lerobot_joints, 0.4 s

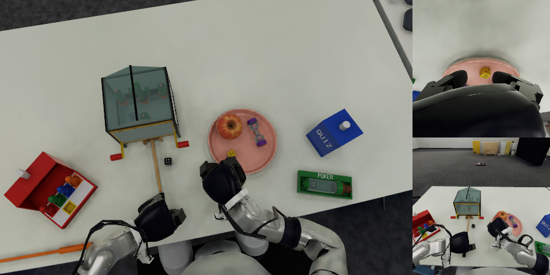R joints -15 -33 57 -25 -97 19 37, 293 -62 68, 39 -31 -86, 63 77 1, 37, tips -20 61 131, -21 103 125, -47 35 52. L joints -1 60 -33 -19 74 -37 13, 222 117 25, 28 -1 -96, -2 -100 1, 15, tips 20 75 129, 16 92 128, 49 36 55. Camera 181 6 755, 30 -5 -95, -18 -98 0
{"right_j1.pos": -14.7, "right_j2.pos": -33.1, "right_j3.pos": 57.5, "right_j4.pos": -24.5, "right_j5.pos": -97.4, "right_j6.pos": 18.8, "right_j7.pos": 37.2, "right_grip.pos": 38, "right_thumb_x.pos": -20.0, "right_thumb_y.pos": 61.0, "right_thumb_z.pos": 131.3, "right_index_x.pos": -21.3, "right_index_y.pos": 103.5, "right_index_z.pos": 125.1, "right_middle_x.pos": -47.4, "right_middle_y.pos": 34.8, "right_middle_z.pos": 52.2, "left_j1.pos": -1.3, "left_j2.pos": 59.8, "left_j3.pos": -33.1, "left_j4.pos": -18.7, "left_j5.pos": 73.5, "left_j6.pos": -37.1, "left_j7.pos": 13.2, "left_grip.pos": 15, "left_thumb_x.pos": 19.8, "left_thumb_y.pos": 75.0, "left_thumb_z.pos": 129.1, "left_index_x.pos": 15.5, "left_index_y.pos": 91.9, "left_index_z.pos": 127.8, "left_middle_x.pos": 49.1, "left_middle_y.pos": 36.2, "left_middle_z.pos": 55.3}

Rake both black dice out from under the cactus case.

{"right_j1.pos": -14.7, "right_j2.pos": -33.1, "right_j3.pos": 57.5, "right_j4.pos": -24.5, "right_j5.pos": -97.4, "right_j6.pos": 18.8, "right_j7.pos": 37.2, "right_grip.pos": 44, "right_thumb_x.pos": -20.0, "right_thumb_y.pos": 61.2, "right_thumb_z.pos": 131.3, "right_index_x.pos": -21.2, "right_index_y.pos": 103.3, "right_index_z.pos": 125.1, "right_middle_x.pos": -47.4, "right_middle_y.pos": 34.8, "right_middle_z.pos": 52.2, "left_j1.pos": -9.6, "left_j2.pos": 56.1, "left_j3.pos": -35.0, "left_j4.pos": -9.7, "left_j5.pos": 72.9, "left_j6.pos": -40.9, "left_j7.pos": 14.0, "left_grip.pos": 0, "left_thumb_x.pos": 19.8, "left_thumb_y.pos": 75.0, "left_thumb_z.pos": 129.1, "left_index_x.pos": 15.6, "left_index_y.pos": 92.0, "left_index_z.pos": 127.9, "left_middle_x.pos": 49.1, "left_middle_y.pos": 36.2, "left_middle_z.pos": 55.2}
